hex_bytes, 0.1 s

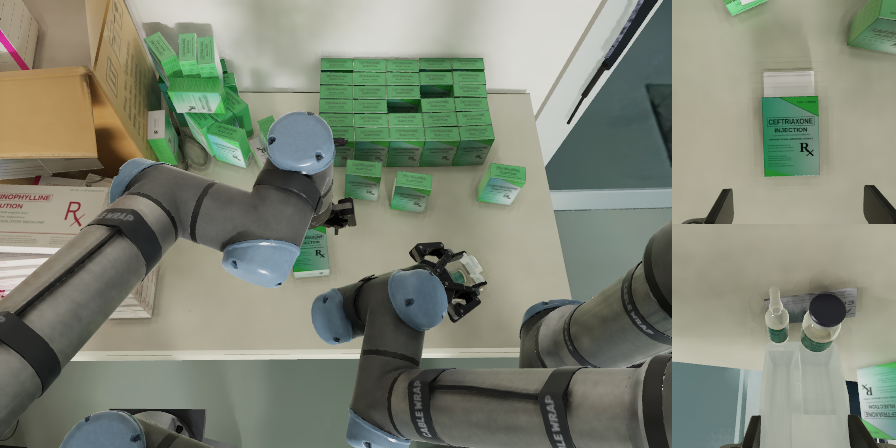R 246 882 319, 78 47 40, -46 1 89, 60. L -35 815 362, -1 100 9, 100 0 8, 88. Camera 965, 1 91 42, 100 -1 0

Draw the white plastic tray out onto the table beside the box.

78480385E7F39647F9C4F800800800800800800015
